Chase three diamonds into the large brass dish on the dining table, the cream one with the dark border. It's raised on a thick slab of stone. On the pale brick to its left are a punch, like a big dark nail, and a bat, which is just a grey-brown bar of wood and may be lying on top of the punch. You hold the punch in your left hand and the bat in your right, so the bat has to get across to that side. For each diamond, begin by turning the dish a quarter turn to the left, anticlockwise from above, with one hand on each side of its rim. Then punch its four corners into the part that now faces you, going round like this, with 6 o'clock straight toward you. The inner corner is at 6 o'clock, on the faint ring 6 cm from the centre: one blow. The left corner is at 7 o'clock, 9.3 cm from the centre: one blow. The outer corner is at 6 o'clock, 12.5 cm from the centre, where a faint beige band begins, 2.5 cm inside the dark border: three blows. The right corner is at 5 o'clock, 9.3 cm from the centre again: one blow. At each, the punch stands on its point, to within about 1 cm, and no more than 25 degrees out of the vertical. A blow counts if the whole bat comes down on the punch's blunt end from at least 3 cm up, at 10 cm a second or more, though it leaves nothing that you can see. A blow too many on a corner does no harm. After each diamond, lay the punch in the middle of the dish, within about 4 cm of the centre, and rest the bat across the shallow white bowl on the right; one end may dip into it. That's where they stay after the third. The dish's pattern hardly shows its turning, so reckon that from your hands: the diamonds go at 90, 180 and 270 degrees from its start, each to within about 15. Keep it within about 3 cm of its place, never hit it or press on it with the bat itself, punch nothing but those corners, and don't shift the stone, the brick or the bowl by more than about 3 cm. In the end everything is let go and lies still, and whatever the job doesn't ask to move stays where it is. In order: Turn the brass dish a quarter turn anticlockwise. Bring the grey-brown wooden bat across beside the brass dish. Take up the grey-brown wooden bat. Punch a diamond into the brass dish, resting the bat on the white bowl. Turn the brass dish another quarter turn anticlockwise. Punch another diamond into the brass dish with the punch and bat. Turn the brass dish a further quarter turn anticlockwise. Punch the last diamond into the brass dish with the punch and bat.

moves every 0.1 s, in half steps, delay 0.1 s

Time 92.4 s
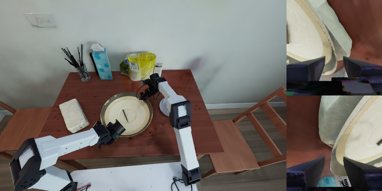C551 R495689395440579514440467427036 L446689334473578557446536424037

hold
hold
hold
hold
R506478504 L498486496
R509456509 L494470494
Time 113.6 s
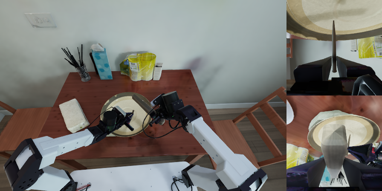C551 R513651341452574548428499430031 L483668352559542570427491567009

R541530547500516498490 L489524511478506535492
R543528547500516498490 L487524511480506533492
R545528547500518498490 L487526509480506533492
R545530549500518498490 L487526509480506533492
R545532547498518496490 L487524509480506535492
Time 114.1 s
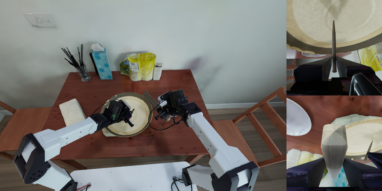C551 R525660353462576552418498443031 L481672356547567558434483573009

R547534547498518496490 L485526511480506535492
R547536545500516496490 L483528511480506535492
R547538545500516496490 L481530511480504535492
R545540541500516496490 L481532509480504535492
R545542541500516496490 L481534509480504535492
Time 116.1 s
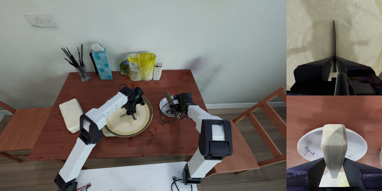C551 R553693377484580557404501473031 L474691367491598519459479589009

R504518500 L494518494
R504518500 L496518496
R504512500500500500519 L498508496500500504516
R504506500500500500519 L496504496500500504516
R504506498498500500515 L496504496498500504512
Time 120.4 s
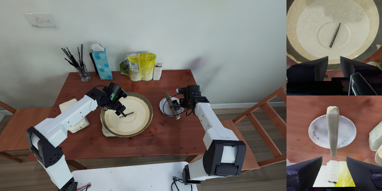C551 R554670369485581557404501474048 L466665356525590536431491571024

hold
hold
hold
hold
hold
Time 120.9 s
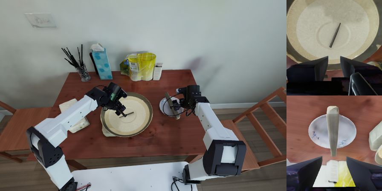C551 R554670369485581557404501474048 L466665356525590536431491571024

done
